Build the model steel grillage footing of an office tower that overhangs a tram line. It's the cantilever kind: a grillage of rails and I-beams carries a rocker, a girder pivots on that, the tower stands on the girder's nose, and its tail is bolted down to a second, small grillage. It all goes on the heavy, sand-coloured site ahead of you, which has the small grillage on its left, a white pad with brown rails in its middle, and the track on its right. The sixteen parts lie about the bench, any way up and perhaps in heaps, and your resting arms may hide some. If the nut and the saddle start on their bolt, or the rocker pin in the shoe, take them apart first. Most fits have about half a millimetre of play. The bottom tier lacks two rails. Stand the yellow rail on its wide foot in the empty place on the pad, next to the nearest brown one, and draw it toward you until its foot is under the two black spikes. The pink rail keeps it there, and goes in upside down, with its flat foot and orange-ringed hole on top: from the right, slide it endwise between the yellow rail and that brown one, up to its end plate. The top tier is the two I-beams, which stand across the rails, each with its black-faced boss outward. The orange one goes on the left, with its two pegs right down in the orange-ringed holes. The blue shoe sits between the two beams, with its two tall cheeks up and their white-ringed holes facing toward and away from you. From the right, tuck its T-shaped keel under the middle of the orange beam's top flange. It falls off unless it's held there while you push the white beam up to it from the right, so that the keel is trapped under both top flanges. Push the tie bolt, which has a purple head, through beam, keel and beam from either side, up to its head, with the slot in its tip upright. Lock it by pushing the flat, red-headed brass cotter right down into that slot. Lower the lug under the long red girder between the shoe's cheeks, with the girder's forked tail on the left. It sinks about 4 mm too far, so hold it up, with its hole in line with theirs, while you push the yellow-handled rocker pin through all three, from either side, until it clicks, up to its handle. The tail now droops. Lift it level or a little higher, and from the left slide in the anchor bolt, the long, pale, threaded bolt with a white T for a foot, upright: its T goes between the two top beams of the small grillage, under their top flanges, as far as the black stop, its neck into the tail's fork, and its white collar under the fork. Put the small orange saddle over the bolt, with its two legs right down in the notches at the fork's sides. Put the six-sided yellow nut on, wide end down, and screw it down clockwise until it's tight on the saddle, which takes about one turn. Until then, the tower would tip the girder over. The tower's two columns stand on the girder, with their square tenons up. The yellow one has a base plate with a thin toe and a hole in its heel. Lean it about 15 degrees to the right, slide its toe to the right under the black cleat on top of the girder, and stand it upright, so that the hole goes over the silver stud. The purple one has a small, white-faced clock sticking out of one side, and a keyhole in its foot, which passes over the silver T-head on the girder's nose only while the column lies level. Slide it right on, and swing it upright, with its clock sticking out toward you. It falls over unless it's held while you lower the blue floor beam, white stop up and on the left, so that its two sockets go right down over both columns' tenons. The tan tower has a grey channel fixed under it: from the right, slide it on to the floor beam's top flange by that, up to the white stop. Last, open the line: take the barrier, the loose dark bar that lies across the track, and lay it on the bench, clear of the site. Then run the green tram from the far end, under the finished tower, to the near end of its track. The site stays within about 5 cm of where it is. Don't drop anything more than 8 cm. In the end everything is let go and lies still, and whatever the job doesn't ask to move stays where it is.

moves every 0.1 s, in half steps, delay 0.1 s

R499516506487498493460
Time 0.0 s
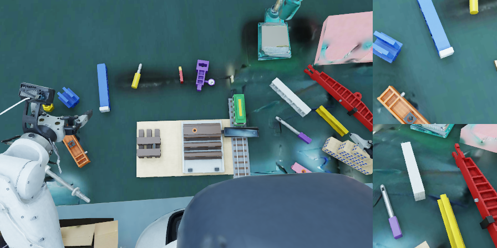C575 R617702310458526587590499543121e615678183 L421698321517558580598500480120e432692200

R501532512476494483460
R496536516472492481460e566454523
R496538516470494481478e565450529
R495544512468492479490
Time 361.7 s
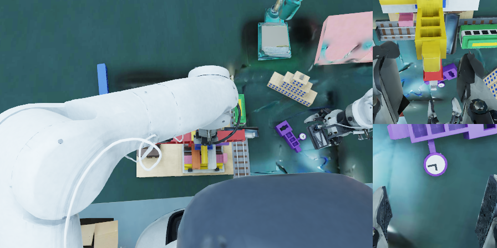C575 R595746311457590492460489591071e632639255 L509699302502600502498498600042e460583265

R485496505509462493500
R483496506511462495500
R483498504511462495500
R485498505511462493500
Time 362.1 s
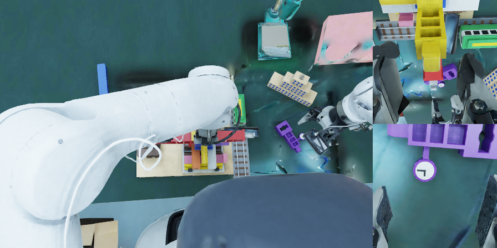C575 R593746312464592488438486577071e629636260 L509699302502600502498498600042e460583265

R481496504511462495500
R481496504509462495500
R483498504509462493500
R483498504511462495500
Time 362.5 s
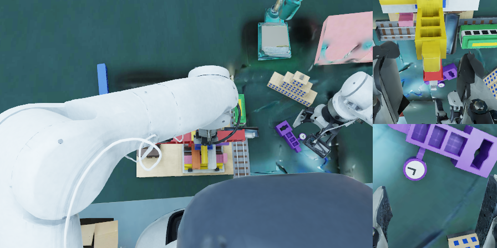C575 R590745313472595486419484556071e626634263 L509699302502600502498498600042e460583265

R482496502511462495500
R484496502509462495500
R481496504509462495500
R485498505511462493500
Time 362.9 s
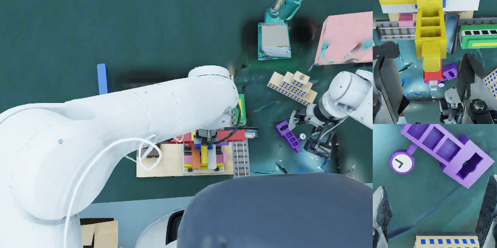C575 R587745314480597486406485531071e623632267 L509699302502600502498498600042e460583265

R484498502511462495500
R483498504509462495500
R483498504509462493500
R481496504511462495500e493498505
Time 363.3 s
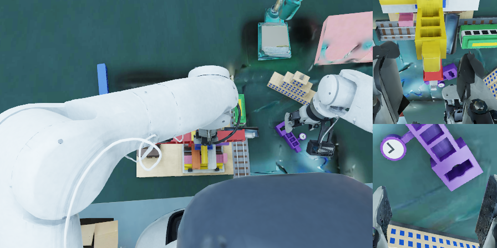C575 R584744315489599489401489499071e620629269 L509699302502600502498498600042e460583265

R481496504511462495500e496498504
R480498502508464497500
R480498502509462495500
R485498505509464495500
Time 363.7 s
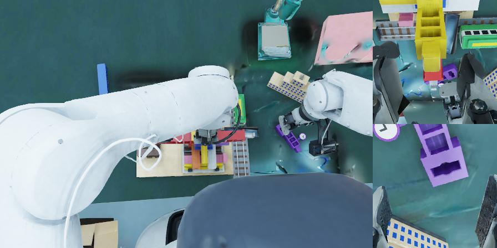C575 R582744316495600494403494475071e619628271 L509699302502600502498498600042e460583265

R488498503506478497500
R490498503506478497500
R488498503509468495500
R488498501506476497500
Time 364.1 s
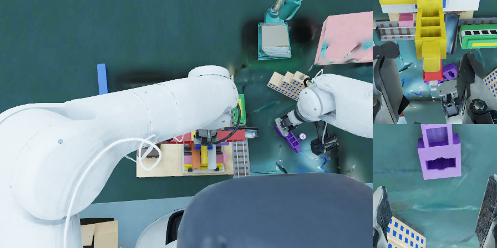C575 R579744317499600499410499456071e617626272 L509699302502600502498498600042e460583265

R492498497502492500500e487484509
Re489486507
hold
hold
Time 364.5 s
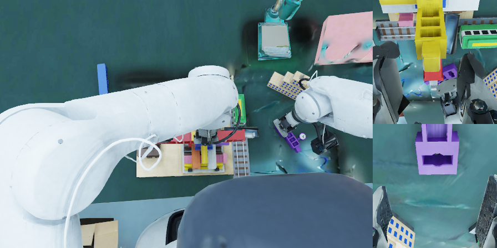C575 R579743318500600501413501450071e615624273 L509699302502600502498498600042e460583265

hold
hold
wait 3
R500512500
R500522500
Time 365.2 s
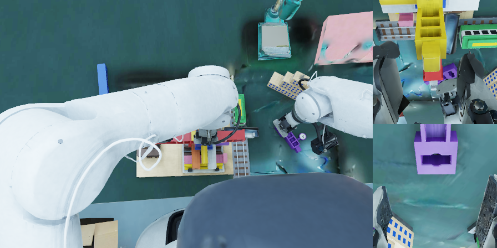C575 R578744318500600501414500450071e614624274 L509699302502600502498498600042e460583265

R502528498
R502528500
R502532500e478508514
R500532500e476508516
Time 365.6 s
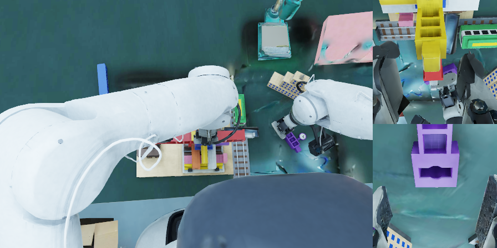C575 R578749317500600501414500450071e613627275 L509699302502600502498498600042e460583265

R506528501
R504524500
R502516500
R502512500
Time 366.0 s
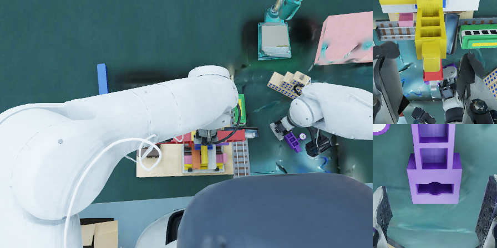C575 R578754317500600500414500450071e609629277 L509699302502600502498498600042e460583265

R502512502
R500516502e487502507
R500512502e485500508
R504510500
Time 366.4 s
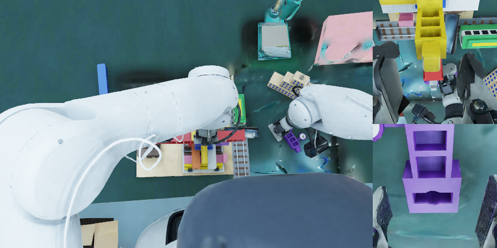C575 R578757317499600500414500450071e608630278 L509699302502600502498498600042e460583265

R504508502
R502506500
R502504500
R502502502500500500460
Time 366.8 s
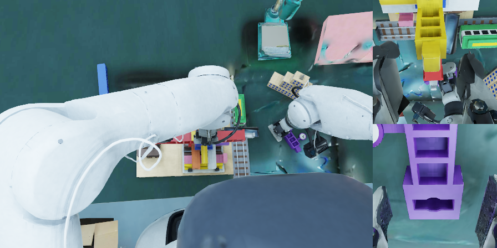C575 R578758317500600501414500450071e607631278 L509699302502600502498498600042e460583265

R502502500500500500460
R502500500500500500460
R502500500500500500460
R502502500500500500460
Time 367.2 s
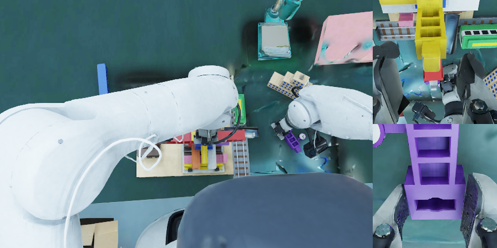C575 R578758317500600500414500449044e607631278 L509699302502600502498498600042e460583265

R502502500500500500460
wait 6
R502480500
R502462500
R498438502500502504490
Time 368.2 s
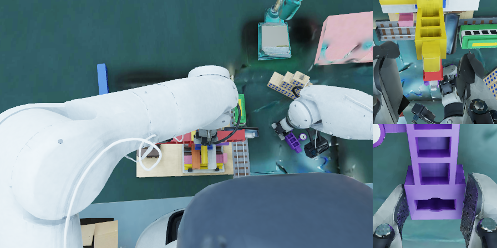C575 R578755317499600500414500449044e609628277 L509699302502600502498498600042e460583265

R494428499499502510490
R488442497496506522490
R483462492491508531490
R481472490490510535490
